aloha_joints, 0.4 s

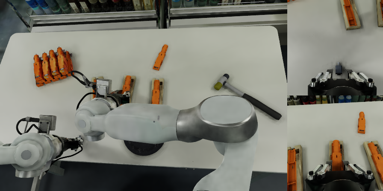R joints 10 72 -72 93 120 7 76, 565 4 34, 64 -8 -76, -12 -99 0, 25. L joints -19 -37 84 -125 -131 4 -64, 374 164 18, 34 -1 -94, -3 -100 0, 33. Camera 154 -205 872, 42 15 -90, 6 -99 -13
[-0.328, -0.652, 1.471, -2.187, -2.285, 0.068, -1.121, 0.36, 0.183, 1.256, -1.263, 1.621, 2.102, 0.122, 1.327, 0.28]

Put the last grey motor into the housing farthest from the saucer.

[-0.328, -0.652, 1.471, -2.185, -2.285, 0.069, -1.119, 0.07, 0.183, 1.261, -1.275, 1.611, 2.100, 0.129, 1.318, 0.13]
